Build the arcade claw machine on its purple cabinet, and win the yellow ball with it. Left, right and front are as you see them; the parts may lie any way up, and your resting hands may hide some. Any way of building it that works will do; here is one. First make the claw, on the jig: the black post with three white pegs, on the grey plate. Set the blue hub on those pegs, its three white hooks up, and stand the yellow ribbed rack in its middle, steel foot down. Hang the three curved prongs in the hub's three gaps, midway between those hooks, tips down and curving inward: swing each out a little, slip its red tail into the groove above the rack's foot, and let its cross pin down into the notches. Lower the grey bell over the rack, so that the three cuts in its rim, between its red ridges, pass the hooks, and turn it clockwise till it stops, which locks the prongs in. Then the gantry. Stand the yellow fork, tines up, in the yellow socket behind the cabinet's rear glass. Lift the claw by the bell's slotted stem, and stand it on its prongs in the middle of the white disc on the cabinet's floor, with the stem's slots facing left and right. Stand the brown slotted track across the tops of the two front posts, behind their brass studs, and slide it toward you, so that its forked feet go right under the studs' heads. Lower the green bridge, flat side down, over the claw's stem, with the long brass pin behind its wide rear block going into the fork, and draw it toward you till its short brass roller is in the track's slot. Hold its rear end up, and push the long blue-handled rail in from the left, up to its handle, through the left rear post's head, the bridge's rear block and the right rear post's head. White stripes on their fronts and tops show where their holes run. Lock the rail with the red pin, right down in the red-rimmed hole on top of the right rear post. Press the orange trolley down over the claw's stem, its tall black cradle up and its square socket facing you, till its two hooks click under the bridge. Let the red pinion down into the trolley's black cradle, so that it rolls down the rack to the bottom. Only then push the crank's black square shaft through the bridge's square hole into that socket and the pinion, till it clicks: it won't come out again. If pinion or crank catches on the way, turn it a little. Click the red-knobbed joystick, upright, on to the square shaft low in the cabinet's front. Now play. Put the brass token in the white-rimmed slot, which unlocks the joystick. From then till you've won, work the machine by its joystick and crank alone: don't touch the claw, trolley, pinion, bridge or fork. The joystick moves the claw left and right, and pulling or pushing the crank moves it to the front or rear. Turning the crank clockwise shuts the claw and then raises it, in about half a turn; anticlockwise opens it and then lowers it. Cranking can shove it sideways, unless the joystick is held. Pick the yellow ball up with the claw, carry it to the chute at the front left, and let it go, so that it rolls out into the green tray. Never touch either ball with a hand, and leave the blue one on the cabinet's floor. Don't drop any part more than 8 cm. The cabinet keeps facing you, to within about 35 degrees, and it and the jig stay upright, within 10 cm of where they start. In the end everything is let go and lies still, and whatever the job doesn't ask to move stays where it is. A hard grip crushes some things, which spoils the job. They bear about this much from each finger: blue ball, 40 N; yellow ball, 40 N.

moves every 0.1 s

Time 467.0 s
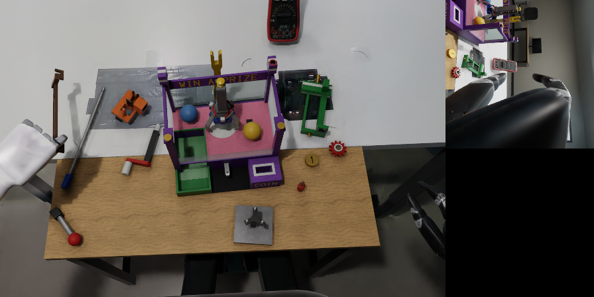C566 R565651295443510582497401510037e617667205 L414679330517576563563442552005e370644236

R444490519522491493500 L511462513493489476500
R443489516520491493500 L504467511492490476500
R442490514519491493500e467534546 L500471506492492475500
R441490510518490493500e465530544 L495478499491494475500
R442491509516490494500 L494481494490496475500
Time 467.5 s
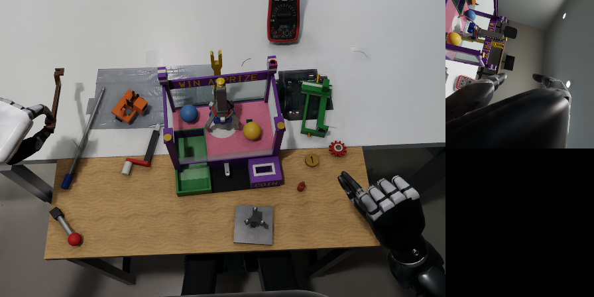C566 R537649300431494573484404477037e603682225 L415664334542571557523431569005e370643235

R442491507516491493500 L493486486490500475500
R441491504516491492500 L494488480492502474500
R444491501515491493500 L495492474494504474500
R447491500514491493500 L497494469497505473500
R456491502511493495500 L500497472499505478500
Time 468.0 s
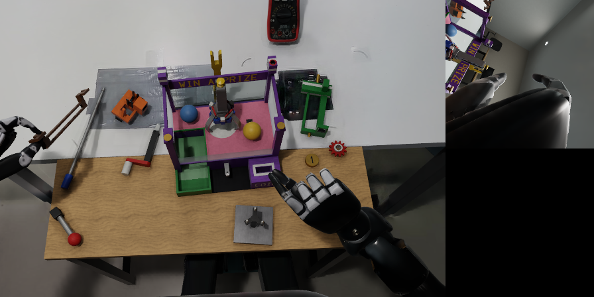C566 R512648301421490561475415453037e591686242 L414658323574548546496434575005e368646227

R463491505508495497500 L503500477499505484500
R473492508504497499500 L506497482501505487500
R478493509 L507497483502505487500
R487496506 L508497481502504484500
R494498503 L508494481503504482500e539568487
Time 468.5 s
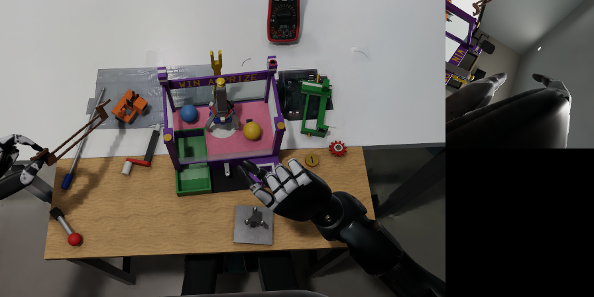C566 R502645304419487557476418448037e583686251 L418656314587530539488435575005e375668220

R498499501 L506495487503503489500e527542494
L502497495502500494500
L499498498
hold
hold
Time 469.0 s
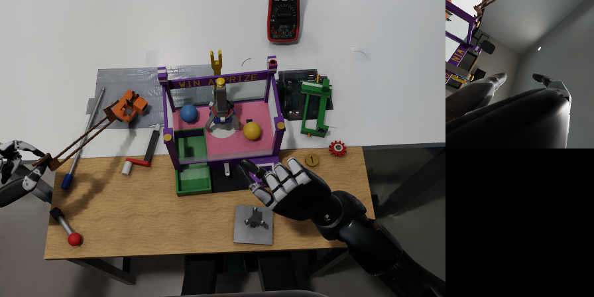C566 R501645304419487557476418448037e583686251 L419655312590522538484435574005e382677219

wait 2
R500501500 L512493491503504489500
L525486482505508477500
L533484480504509471500
L533485483502510471500
L527486486500509471500e549536501
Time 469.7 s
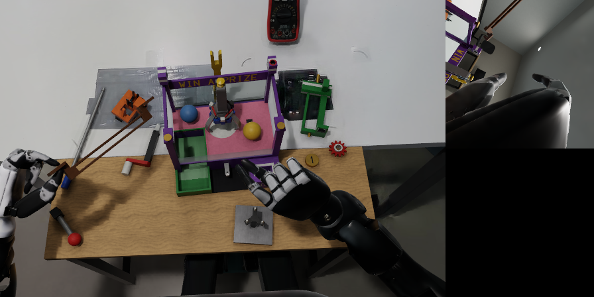C566 R501645304419488557476418448037e583686251 L430648305595484526470439574005e397691219

L524488488498508471500e556536499
L522491489496508471500
L518492490494507472500
L515497493491507472500e550521490
L516501494490508472500e554519489
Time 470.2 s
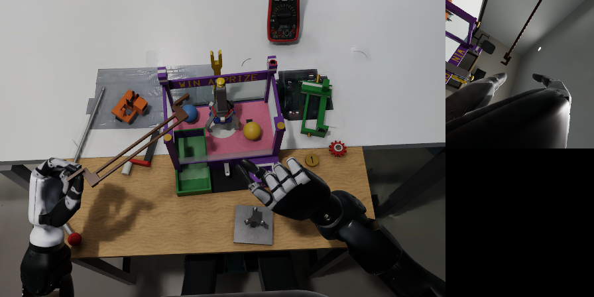C566 R501645304419488557476418448037e583686251 L440644301580442518457466584005e419704217

L515504496489508472500
L513506497488507474500
L516511498486508475500
L518513498484509476500
L521516499483510477500
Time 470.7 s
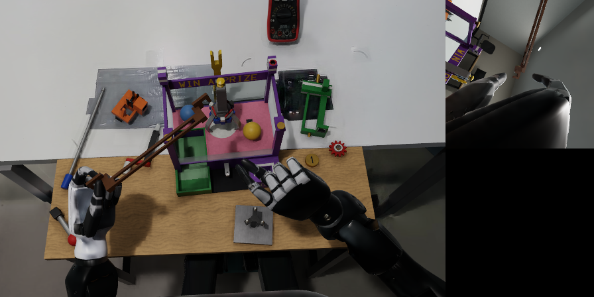C566 R501645304419488557476418448037e583686251 L445648300554419523461501592005e438708211

L523517498483510478500
L527519497482510479500
L530519496482511479500
L531519494482511481500e514498480
L532518493483511484500e505498482
